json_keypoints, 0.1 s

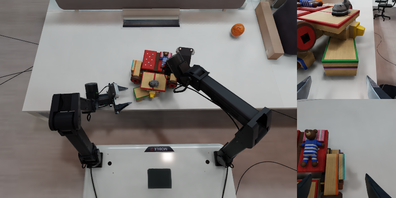R 401 -106 177, 68 -12 -73, -16 -99 1, 80. L 314 157 41, 26 -93 -26, -96 -27 0, 82. Camera -42 57 907, 36 -1 -93, -1 -100 1
{"right": {"points": [319.8, -91.7, 264.4, 409.2, -57.1, 176.7, 392.9, -155.5, 178.0]}, "left": {"points": [282.5, 268.4, 71.9, 265.2, 142.9, 41.4, 363.1, 170.8, 40.9]}}

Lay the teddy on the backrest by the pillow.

{"right": {"points": [310.2, -105.3, 271.2, 399.3, -69.0, 183.9, 384.1, -167.6, 184.4]}, "left": {"points": [282.5, 268.4, 71.9, 264.8, 142.8, 41.4, 363.4, 170.9, 40.7]}}
